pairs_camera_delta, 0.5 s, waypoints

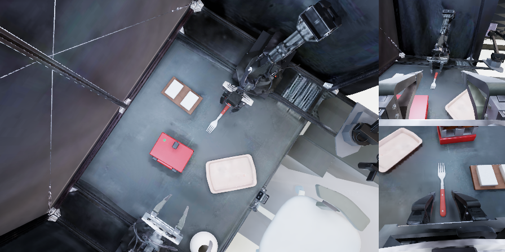R 164 -77 1145, -45 62 65, -79 -61 4, 44. L -39 267 874, 55 -83 7, 84 54 -11, 63. Camera 1182, -1 -7 -100

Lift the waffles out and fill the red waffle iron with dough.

R: position x=+3 y=-1 z=+3 rotation rx=+0.0 ry=+0.5 rz=-0.1 grip=+1 | L: position x=+0 y=+0 z=+0
